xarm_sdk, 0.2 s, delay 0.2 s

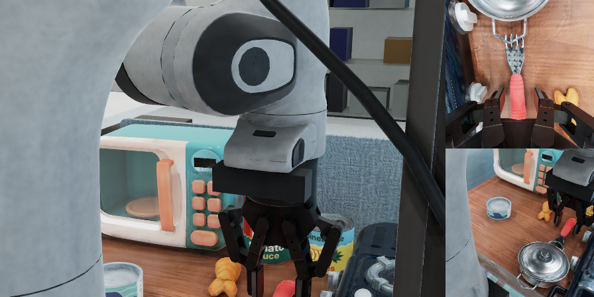R 302 -87 23, 0 0 -100, 1 100 0, 40. Camera -272 -252 332, 90 36 -24, 37 -93 0
arm.set_servo_cartesian([302.3, -87.1, 23.3, -179.9, 0.3, 179.6])
arm.set_gripper_position(402)

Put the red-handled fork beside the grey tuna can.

arm.set_servo_cartesian([302.6, -87.2, 23.7, -179.9, 0.3, 179.6])
arm.set_gripper_position(1)
